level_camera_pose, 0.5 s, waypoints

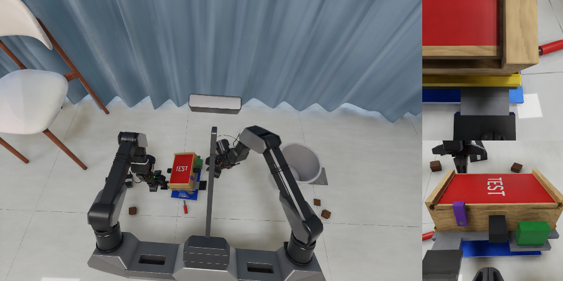R 4 1068 425, -53 85 6, 11 0 99, 0. L -245 1203 382, 42 91 -6, -11 -2 -99, 0. Camera 1284, 2 87 49, 100 -2 0
R501767356447585506511500599000 L439801345542591494489498401000

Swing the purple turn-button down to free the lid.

R495769355448585506511500599000 L439791346543590495489499401000
